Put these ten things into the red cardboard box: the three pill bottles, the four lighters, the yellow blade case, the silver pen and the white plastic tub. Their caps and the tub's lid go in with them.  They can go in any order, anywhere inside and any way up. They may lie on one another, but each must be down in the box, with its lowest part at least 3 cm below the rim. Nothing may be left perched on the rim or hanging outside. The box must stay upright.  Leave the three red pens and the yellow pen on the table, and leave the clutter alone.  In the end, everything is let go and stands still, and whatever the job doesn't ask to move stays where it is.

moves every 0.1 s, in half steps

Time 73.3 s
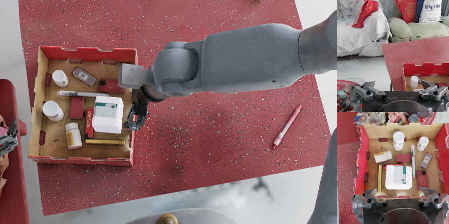C576 R470787323458591500501501600101e575664316 L402763314505556582600500493101e397717161

done
